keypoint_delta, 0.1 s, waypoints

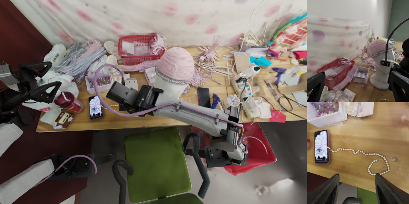R -103 537 210, -34 85 40, 94 27 21, 49. L -334 362 236, 82 -12 56, 57 -2 -82, 90. Camera 714, 2 93 35, 100 -3 0

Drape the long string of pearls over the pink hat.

R496525493510513491520520452 L500498499501503502500502501
